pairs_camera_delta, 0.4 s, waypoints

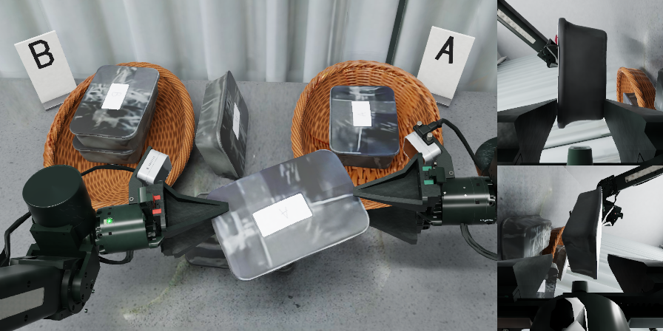R 141 49 619, -98 5 21, -21 -44 -87, 80. L -35 62 616, 99 -13 7, -1 42 91, 49. Camera 699, -3 -64 -77

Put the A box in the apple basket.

R: position x=-40 y=-1 z=+7 rotation rx=-0.4 ry=-1.0 rz=-0.1 grip=+1 | L: position x=+0 y=+2 z=+2 rotation rx=-0.9 ry=-0.2 rz=-0.2 grip=-43
